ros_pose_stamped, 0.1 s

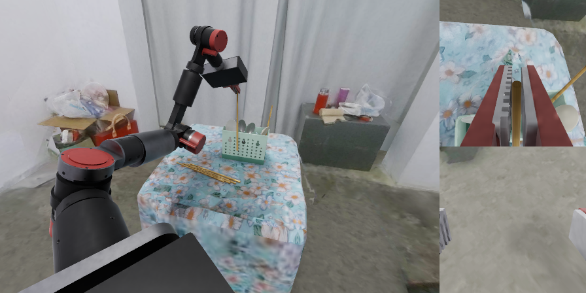R 601 -389 -164, 72 2 -69, 0 -100 -3, 70. L 628 675 314, 70 20 -68, 50 -82 27, 5. Base. Head 53 31. Camera 76 42 551, 51 69 -51, 81 -59 1
right_pose: {position: {x: 0.6012, y: -0.3888, z: -0.1642}, orientation: {x: -0.920, y: 0.005, z: -0.392, w: 0.012}}
right_gripper: {position: 0.0700}
left_pose: {position: {x: 0.6278, y: 0.6749, z: 0.3141}, orientation: {x: 0.868, y: 0.297, z: 0.398, w: 0.022}}
left_gripper: {position: 0.0050}
base: {forward: 0.0000, left: 0.0000, turn_left: 0.000}
head: {pan: 0.919, tilt: 0.536}

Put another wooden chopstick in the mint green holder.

left_pose: {position: {x: 0.6545, y: 0.6251, z: 0.3948}, orientation: {x: 0.850, y: 0.197, z: 0.489, w: -0.003}}
left_gripper: {position: 0.0000}
base: {forward: 0.0000, left: 0.0000, turn_left: -0.001}
head: {pan: 0.916, tilt: 0.536}
